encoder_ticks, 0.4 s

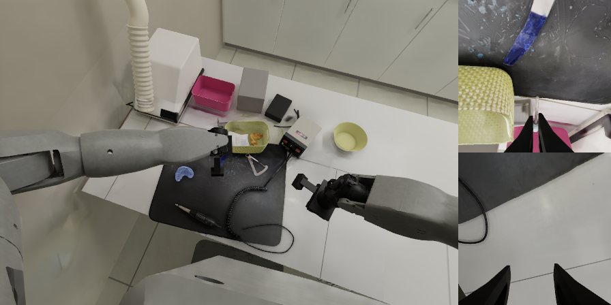R joints -63 -56 111 115 -61 -54 -7, 352 -166 142, 3 9 -100, 93 -38 0, 40. L joints 40 49 -82 -101 -66 -7 65, 488 192 114, 34 12 -93, -27 96 3, 5. Torso joints -136. Base. Head 14 66. Camera 145 72 878, 40 9 -91, 23 -97 1
1330,1415,3315,3359,1350,1430,1965,40,2502,2607,1120,897,1301,1970,2785,5,-136,0,0,2048,2210,2796

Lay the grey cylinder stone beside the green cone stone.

1330,1415,3315,3359,1350,1430,1965,40,2494,2653,1127,893,1321,1972,2760,0,-136,0,0,2048,2210,2796
